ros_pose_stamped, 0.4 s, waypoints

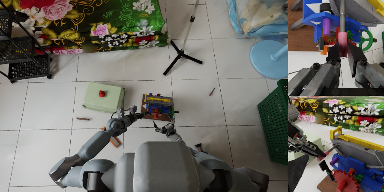R 337 -53 283, 84 48 -25, 51 -86 6, 100. L 380 26 214, 43 -67 -61, -8 -70 71, 12. Camera 59 51 1515, 32 0 -95, 0 -100 0
right_pose: {position: {x: 0.3374, y: -0.0530, z: 0.2835}, orientation: {x: -0.757, y: -0.226, z: -0.598, w: 0.139}}
right_gripper: {position: 0.1000}
left_pose: {position: {x: 0.3804, y: 0.0258, z: 0.2141}, orientation: {x: 0.895, y: 0.048, z: 0.218, w: 0.387}}
left_gripper: {position: 0.0116}

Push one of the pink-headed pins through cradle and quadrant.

right_gripper: {position: 0.1010}
left_pose: {position: {x: 0.3890, y: 0.0247, z: 0.2140}, orientation: {x: 0.895, y: 0.048, z: 0.216, w: 0.388}}
left_gripper: {position: 0.0000}
